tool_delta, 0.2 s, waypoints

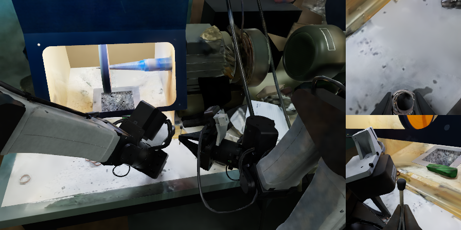R 62 456 408, -86 17 48, 50 20 84, 2. L -11 533 391, 29 83 47, 86 0 -52, 22. Camera 564, 5 68 73, 100 -7 0

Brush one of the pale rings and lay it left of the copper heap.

R499499500500500500498 L503499481500500500478
